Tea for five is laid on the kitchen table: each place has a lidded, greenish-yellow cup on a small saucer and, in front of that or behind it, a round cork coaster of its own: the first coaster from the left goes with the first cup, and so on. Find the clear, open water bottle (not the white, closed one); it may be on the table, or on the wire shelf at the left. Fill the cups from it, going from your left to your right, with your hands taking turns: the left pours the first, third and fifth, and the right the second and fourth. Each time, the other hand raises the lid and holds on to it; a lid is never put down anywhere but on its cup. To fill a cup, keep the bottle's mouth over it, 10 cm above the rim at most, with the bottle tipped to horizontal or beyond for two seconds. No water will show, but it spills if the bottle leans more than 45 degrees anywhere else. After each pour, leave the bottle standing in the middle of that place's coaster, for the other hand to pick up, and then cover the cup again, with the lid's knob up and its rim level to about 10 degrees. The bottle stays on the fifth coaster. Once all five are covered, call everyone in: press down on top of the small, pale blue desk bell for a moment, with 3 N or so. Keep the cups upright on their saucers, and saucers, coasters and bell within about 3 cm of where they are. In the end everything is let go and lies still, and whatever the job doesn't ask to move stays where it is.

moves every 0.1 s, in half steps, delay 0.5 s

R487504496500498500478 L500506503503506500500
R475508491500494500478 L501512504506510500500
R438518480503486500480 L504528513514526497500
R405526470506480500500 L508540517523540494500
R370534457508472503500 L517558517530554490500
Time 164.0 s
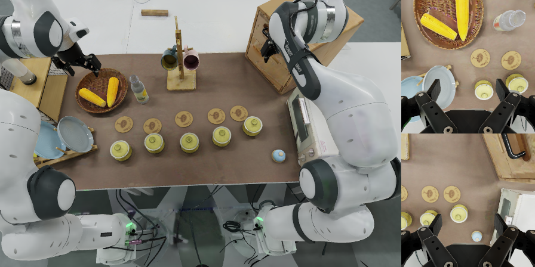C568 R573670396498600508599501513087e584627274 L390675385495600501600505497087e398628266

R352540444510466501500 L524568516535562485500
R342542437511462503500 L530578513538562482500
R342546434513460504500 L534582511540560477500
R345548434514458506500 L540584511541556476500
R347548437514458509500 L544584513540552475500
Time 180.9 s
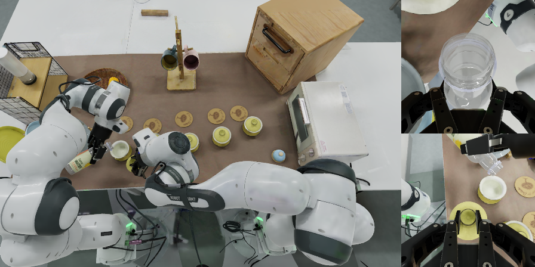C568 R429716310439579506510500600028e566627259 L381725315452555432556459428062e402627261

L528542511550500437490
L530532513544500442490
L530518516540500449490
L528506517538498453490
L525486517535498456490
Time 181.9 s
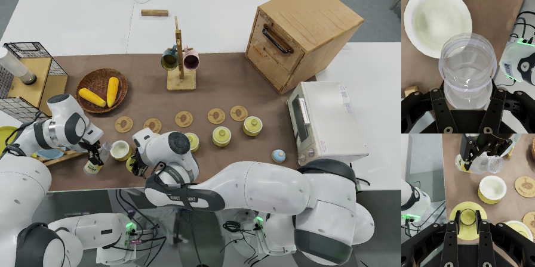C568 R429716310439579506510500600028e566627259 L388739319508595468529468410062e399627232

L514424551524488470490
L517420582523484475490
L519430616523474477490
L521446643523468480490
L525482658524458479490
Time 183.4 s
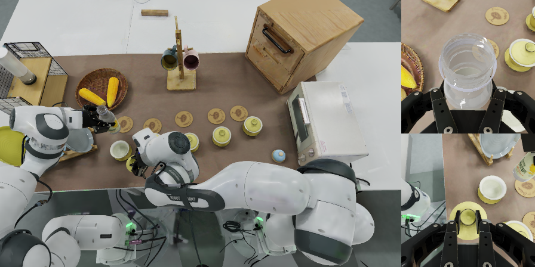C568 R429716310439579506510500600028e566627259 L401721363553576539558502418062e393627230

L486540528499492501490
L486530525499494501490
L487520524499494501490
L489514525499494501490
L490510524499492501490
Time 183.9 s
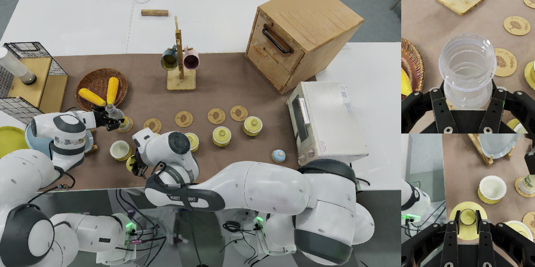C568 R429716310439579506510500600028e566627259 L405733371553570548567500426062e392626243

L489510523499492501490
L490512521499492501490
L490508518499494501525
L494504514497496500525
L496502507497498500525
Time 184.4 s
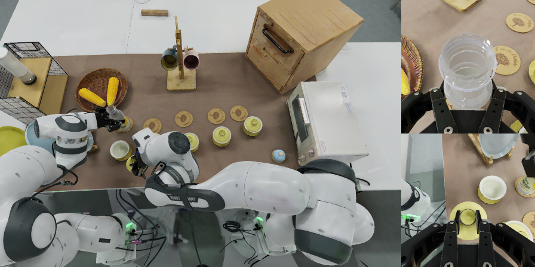C568 R429716310439579506510500600028e566627259 L404736372553570548567500426062e393625246

L497502503497498500520
R494502506 L493494496497498500508
R487506513 L489486489
R463516534500498500490 L475462474
R439528552 L462438459
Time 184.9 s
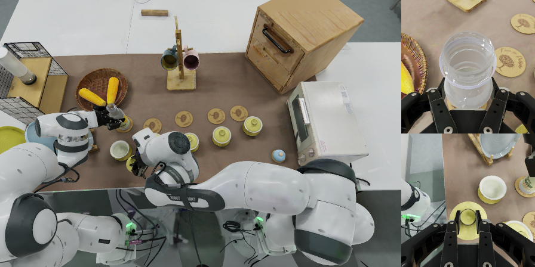C568 R429716310439579506510500600028e566627259 L403736374551570549569501427073e393625248

R402548577494500503490 L458424449
R374564594490502504490 L465420439
R361578599489506506490 L476426422492504500500
R357586597489510506490 L486432409486508506500
R378578576490510504490 L492426392479514513500
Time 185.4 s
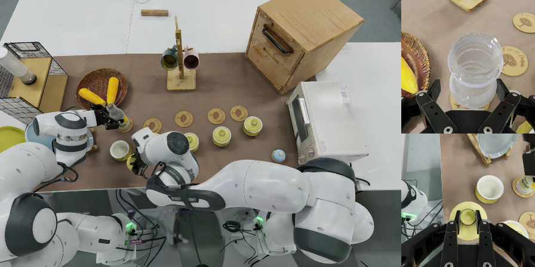C568 R429716312440580509510496599028e564628261 L401735375550571549569502428087e392626247

R401566556493508504490 L496420380473516521500
R432552537496504504490 L496410368470514530500
R456544524 L495402364467512535500
R472532517 L493410374469508537500
R480524514 L489422384469504537500
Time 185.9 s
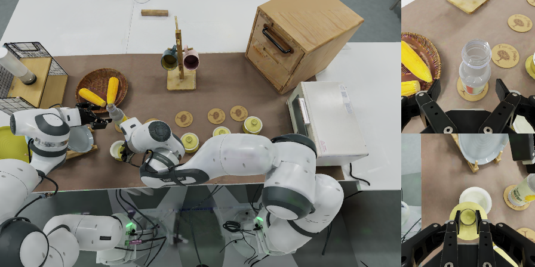C568 R413726327440580510513497599028e553637280 L393721368549574547567502426087e392627233

R483518511 L489450409474500531500
R484514510 L489470429477498525500
R486520511 L487490450483496517500
R486524511 L487500465484494513500
R486528511 L486506472487494510500
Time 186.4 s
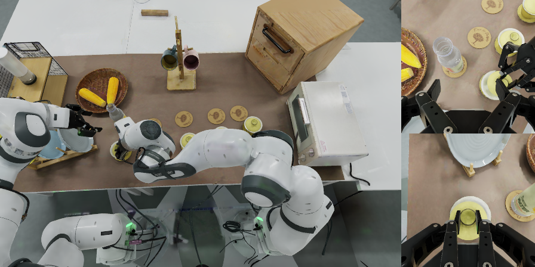C568 R405735331440579510515499599028e544645287 L393704349540587529557502418087e397631215

R486528511 L486506475489494508500
R487522510 L487506476489494508500
R487518510 L487506476489494508500
R487514510 L490502482491494506500
R487514510 L493500487496496504500
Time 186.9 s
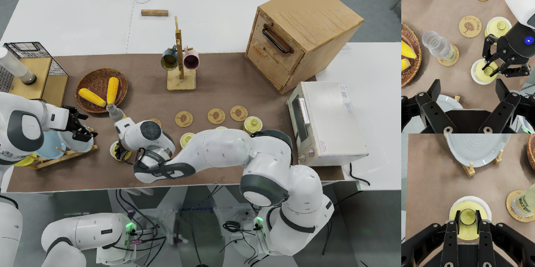C568 R404736332440579510515499599028e543646287 L394698341532592523554502416087e400634209

R487514510 L497500492
R487514510 L500500494
R489512508
R490510507
R494506503
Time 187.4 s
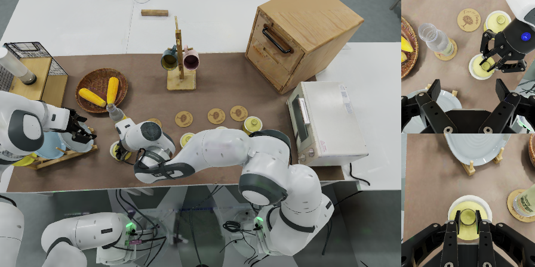C568 R404738332439579510515499599028e542647288 L392699339529594520556500417087e401634209

R500506500
R503506497
R503506497
R503506497
R503506497
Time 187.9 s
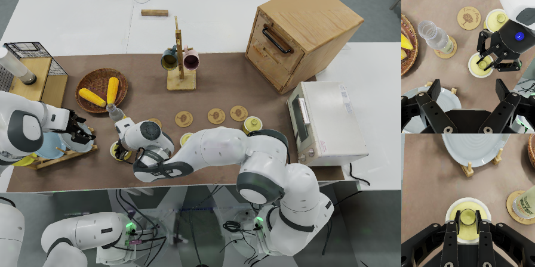C568 R403739333439578510516500599028e541648289 L392698338528594520557500418087e402635208

R504504499
R504504499
R504504499
R504504499
R504504499
R504504499
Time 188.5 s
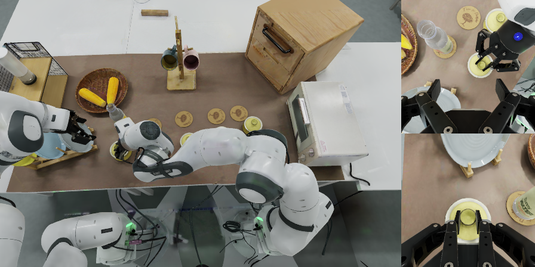C568 R402739333439578510516500599028e541649289 L392698338528594519557500418087e402635208

R504504499
R504504499
R504504499
R504504499
R504504499
R504502499499500499540
R504500499499500499540
R504500499499500499540
R503494500500500500540
R501472501500500500537
R500452503501500501524
R503434514503500503511
R508422523501502504500
R522412559501504510500
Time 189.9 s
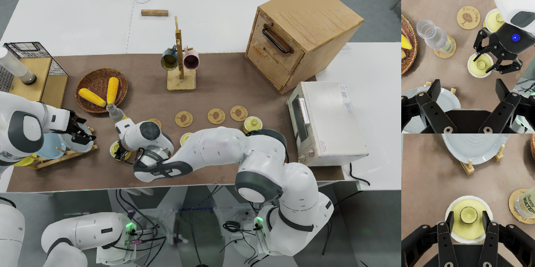C568 R403741333440579509516501599058e541649289 L392698338528594519557500418087e402635208

R535408589503508514500
R543406623503512517500
R546406640504516518500
R535414632504516516500
R524424615503516511500
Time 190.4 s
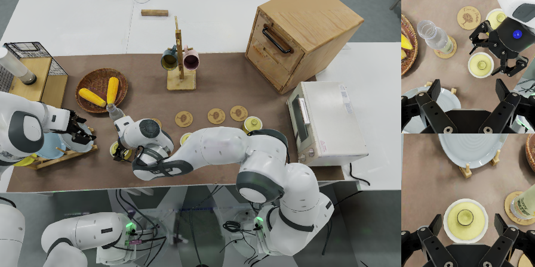C568 R403736335439578510516500599088e542648290 L392698338528594520557500418087e402635208

R505444576501510510500
R491462548500506506500
R486476525499502504500
R484482513
R484482507
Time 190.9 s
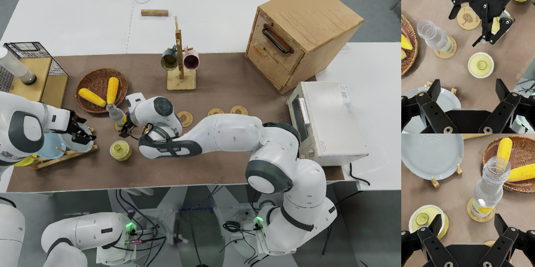C568 R411724360435573519527499596088e549647294 L392698338528594520557500418087e402635208

R487480504
R490480504
R492482503
R494488503
R499496501
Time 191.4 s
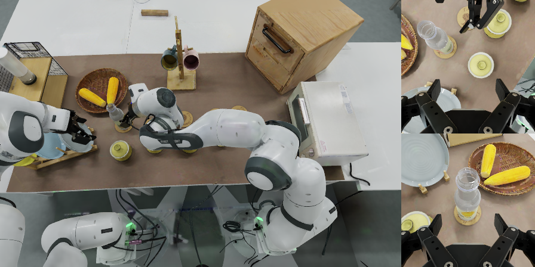C568 R412721368434572522531499595088e549648296 L392698338528594520557500418087e402635208

hold
hold
hold
hold
hold
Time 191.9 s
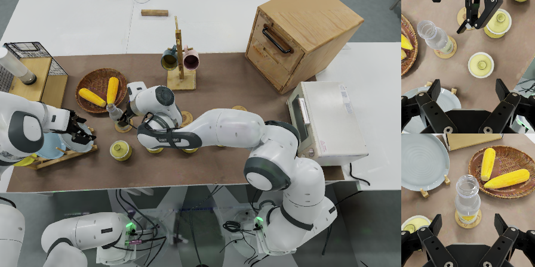C568 R411718368433571522531500595088e549648296 L392698338528594520557500418087e402635208

hold
hold
R494508500
R489518503
R469542508
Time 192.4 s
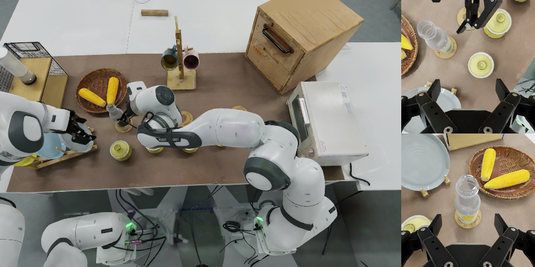C568 R411718368433571521530500595088e548648296 L392698338528594520557500418087e402635208

R450562515
R436572521
R428576527
R433564530503502506500
R442550530503502506500
R452532528506504506500
R462520527506504506500
R470508521506504506500
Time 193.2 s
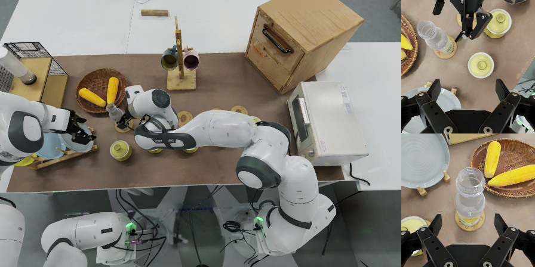C568 R406728368434573520530501595088e544654298 L392698338528594520557500418087e402635208

R480500517504504504500
R487494516504504504500
R491492514504504504500
R491494511503504503500
R493494510
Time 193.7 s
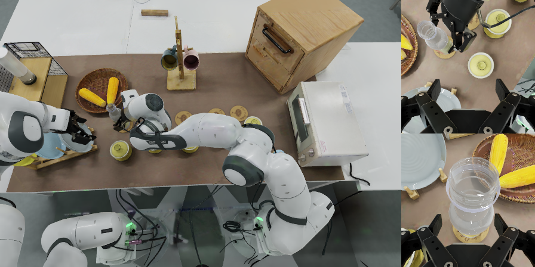C568 R398738371434573519529501596088e536664301 L392698338528594520557500418087e402635208

R494496508503504503460
R497498506503502503460
R497500503501502501460
R499500501500502500460
R500500500500500500460
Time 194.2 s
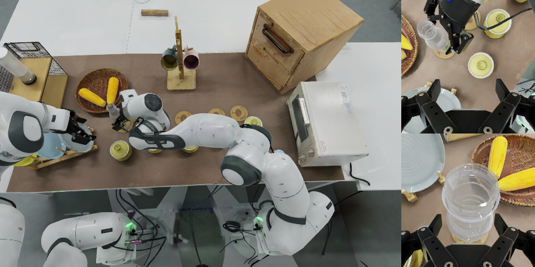C568 R397738372433572520529501596088e535666302 L392698338528594520557500418087e402635208

R500498500500500500460
R501488499500500500460
R501476499
R508464500
R520454500
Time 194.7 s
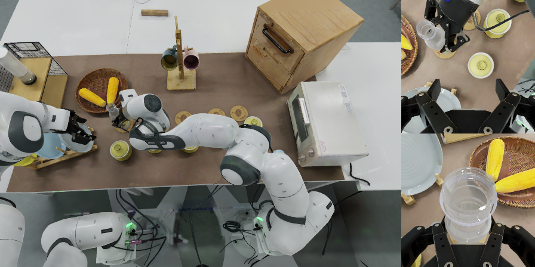C568 R396737373433571522531500595062e535667302 L392699338528594520557500418087e402635208

R554446503 L511506503500500500478
R586442504 L521512504500500500478
R629442505 L554530509500500500479
R661444500497496494490 L582548512499500501494
R678448495497494494490 L613570514
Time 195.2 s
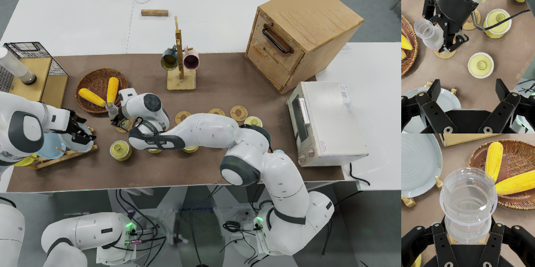C568 R396735373432570522531500595062e536666302 L392699338528594520557500418087e402635208

R685452488499494493490 L633586515
R685460482501494493490 L641594512497494503500
R681468478501494493490 L643598507497494503500
R666480474501494493490 L643596505497494503500
R647490472501496490490 L641592503499494504500
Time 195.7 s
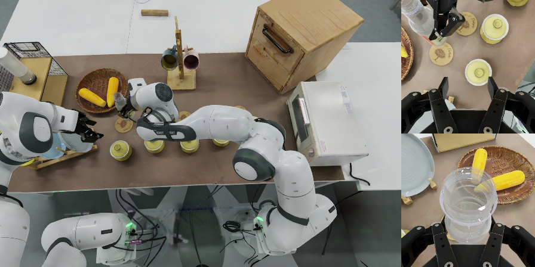C568 R409725381431569523533501594062e546657303 L400703339530593520555500416065e401634208

R613502466501496490490 L622584503500492503500
R584508462501494490490 L605576503499492501500
R551510458500494492490 L565570503499492501500
R533510459500494492490 L535568504499494501500
R523510460500494492490 L514560503499494501500
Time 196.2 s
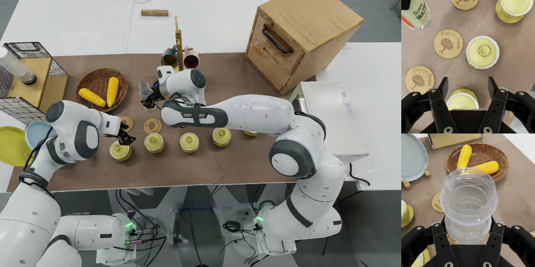C568 R438715386430568523533502594062e567644302 L428719342530594519554500416066e400633212

R518508465500494492490 L507552501
R518506468499494493490 L506534500
R518506468500494494490 L506518500
R517504472500496494490 L504508499
R514504480500498494490 L504502499
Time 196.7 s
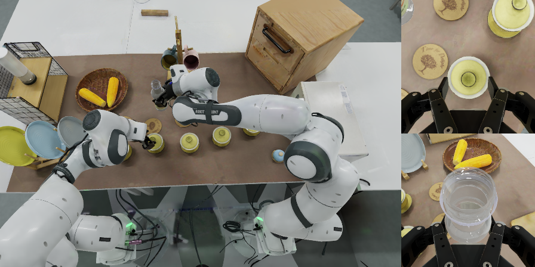C568 R449715386431569523533501594062e575640298 L443733342529594519555500416066e401629221

R509502489 L504502499
R504500496
hold
R499500504
R496500504
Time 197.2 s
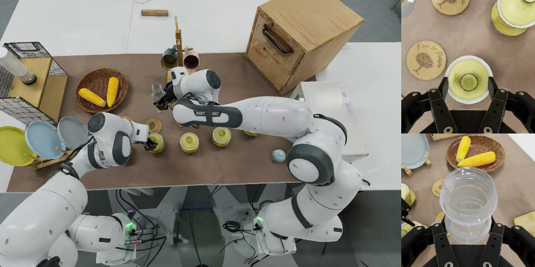C568 R450715383432570522531500595062e576638296 L444738342529594519556499417066e401628225

R496500504 L496498501
R494500503 L496498501
R494500503
R494500503
R494500503
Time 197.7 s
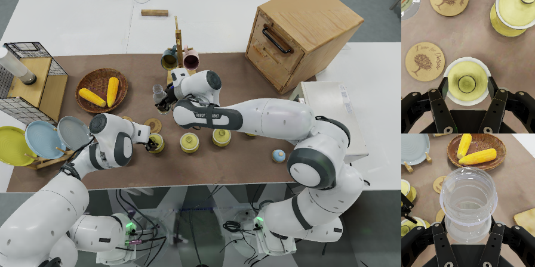C568 R452715382433571522531500595062e576637294 L444739342529594520556500417066e401628225

R494500503
R494500503
R494500503
R494500503
R494498503
R494498503
R497498503
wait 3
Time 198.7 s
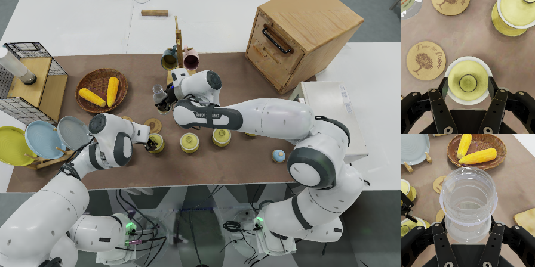C568 R452716382433571522531500595062e576637294 L444739342528594520556500417066e401628225

hold
L500500497499500501460
L500500497499500501460
L500500497497500500460
L499500499497500500460
L499500499497500500465
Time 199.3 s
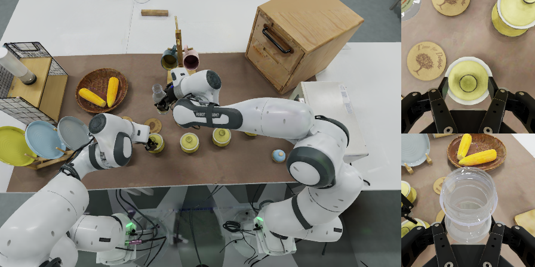C568 R451715382433571522531500595062e576637295 L444738342528594520556501417066e401628225

L499500499499500499471
L499500499500500500471
L499500499500500500471
L499488499
L499474499
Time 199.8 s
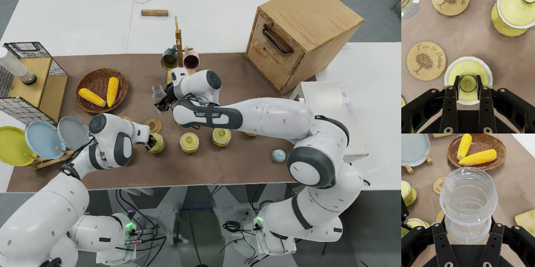C568 R451715382433571522531500595062e576637295 L444739342528594520556501417029e402628225

L492462500
L484452504
R500502494503494497490 L449450506
R500502489504490496490 L417448504
R501508473511474489490 L374446501
R502514459514462483490 L346442498
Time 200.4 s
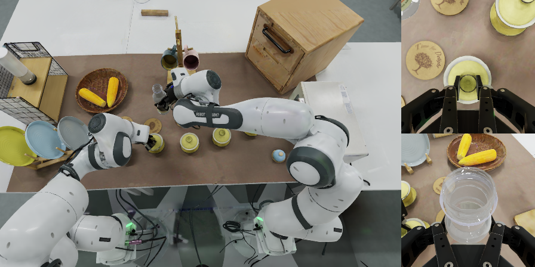C568 R451715382433571522531500595062e576637295 L444737342528594519556500417028e402629224

R506520441518448476490 L332436492
R512524429520438472490 L329434484
R517528421520434466490 L343438481503506500490
R520530418517432463490 L357446481503506500490
R519530419516434459490 L394460490503508500490
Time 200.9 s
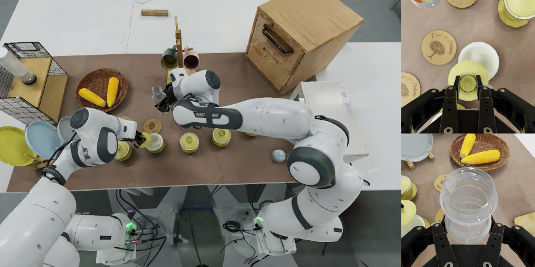C568 R451716380434572520524495597062e576637295 L430729342527594519558499419028e401631217

R517530424516436459490 L425474498503508500490
R511528438514450463490 L462486504503508500490
R510528453513462468490 L482494507501508501490
R510536476518478470490 L491498508501508501490
R510544493523488472490 L494498508501508501490
